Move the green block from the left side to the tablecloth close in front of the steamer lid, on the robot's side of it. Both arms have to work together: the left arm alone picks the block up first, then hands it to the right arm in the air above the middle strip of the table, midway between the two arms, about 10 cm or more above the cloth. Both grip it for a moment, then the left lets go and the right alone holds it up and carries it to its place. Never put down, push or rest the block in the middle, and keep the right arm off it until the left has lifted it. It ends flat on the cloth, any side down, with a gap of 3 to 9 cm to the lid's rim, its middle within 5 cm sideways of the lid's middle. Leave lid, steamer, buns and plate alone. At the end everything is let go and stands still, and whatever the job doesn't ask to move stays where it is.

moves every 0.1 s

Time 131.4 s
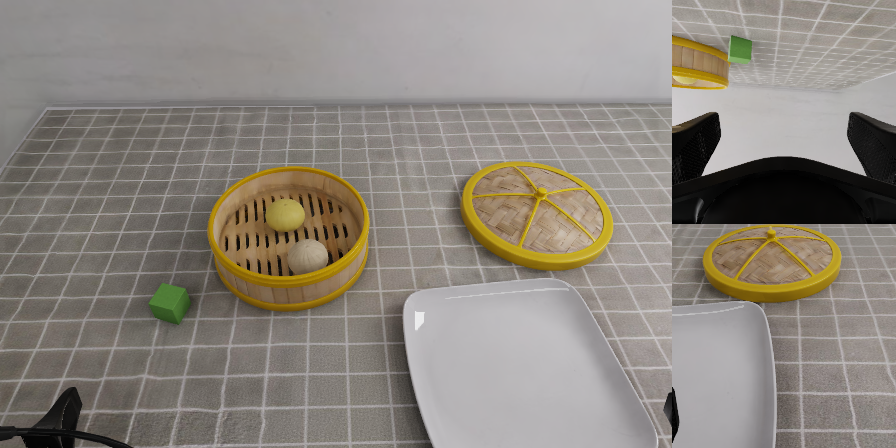C546 R583602292498540591600500502100 L429602291494540591401506490100

R495496501497499504500 L501495501495501501500
R490492501494499508500 L501489503490502501500
R479483504488498516500 L503480510482504503493
R470477507483497523500 L505473517475505504493
R462473512480496526500 L507474528471507505493
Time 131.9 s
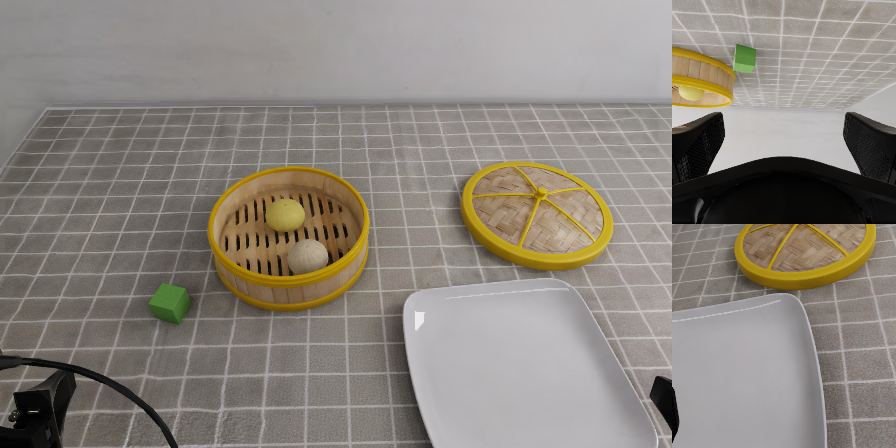C546 R576597293487552584598519503100 L430595294495558581400502493093

R457472515478496527500 L508479536468508505500
R453474519477496527500 L512491544468510505494
R451475521476497527500 L514499548468510504500
R447477524476497526500 L515511551468510503495
R445478526475497526500 L518520552468511503500
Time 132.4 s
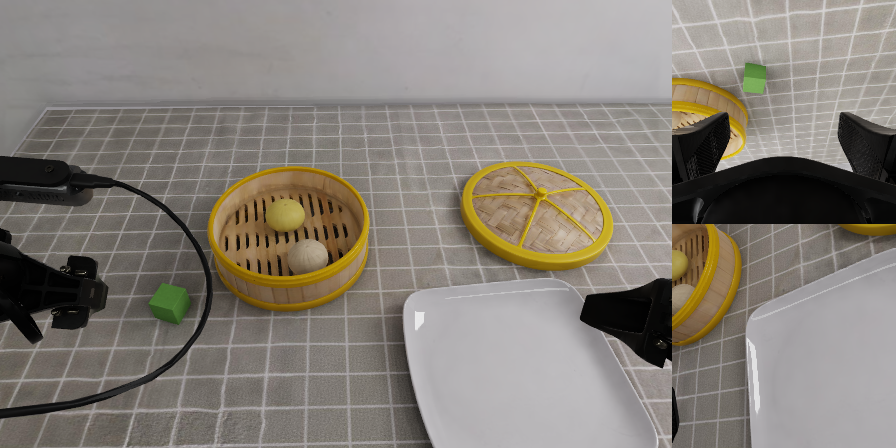C546 R556587302460567563584554496100 L434593314498588547400494507084

R442481529475497525500 L520532550469511502494
R440483530475496525500 L521540548470511502500
R440487530476497523500 L521546542472511501500
R441489530477497522500 L521551537473511501500
R453493524482498517500 L517544525478509500500
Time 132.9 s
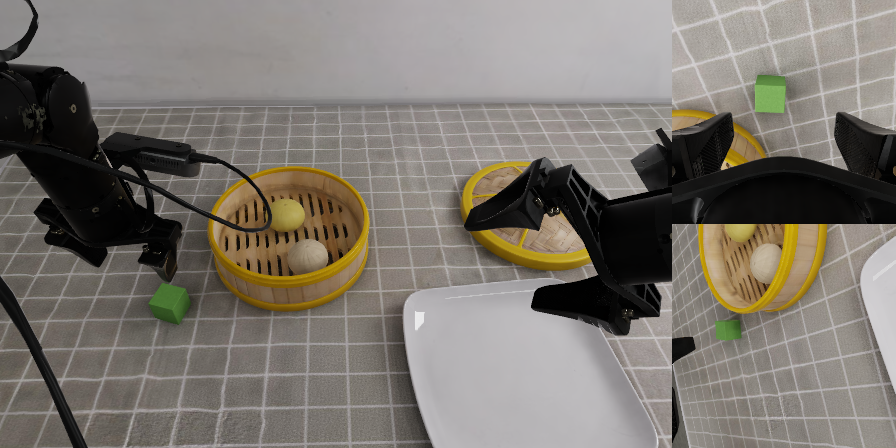C546 R533582315436568537563573475100 L442611335500600510403497523079

R464495518486498514500 L514534515483507500500
R479497509492498508500 L509518505490504500500
R489498504496499504500 L506507501495502500500
R495498501 L504502499
R497498500 L503500498
